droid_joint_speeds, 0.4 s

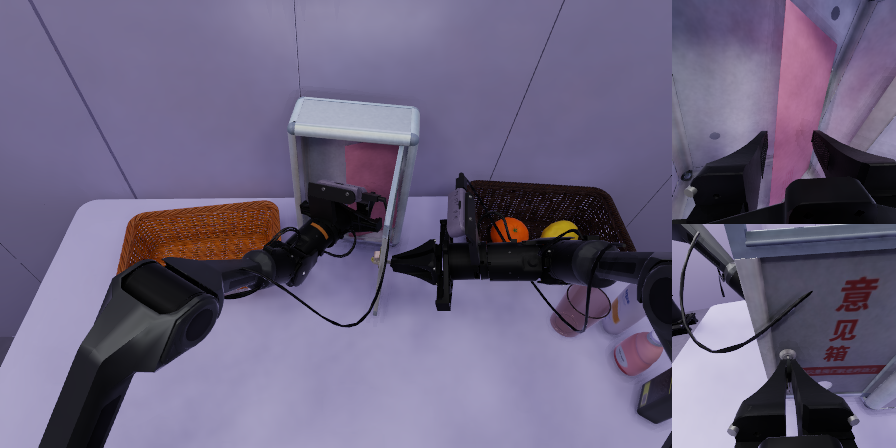R joints -2 114 -58 -94 -67 40, 373 -109 150, 18 92 -34, 98 -21 -5, 4. L joints -33 144 -92 2 -39 -18, 553 -48 114, 84 -51 -18, -47 -85 23, 53. Camera -1 1 709, 63 -1 -78, 0 -100 1

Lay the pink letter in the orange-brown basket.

[0.00, 0.00, 0.00, 0.00, 0.00, 0.00, 1.00, 0.12, 0.04, -0.08, 0.90, -0.06, -0.30, 0.64]
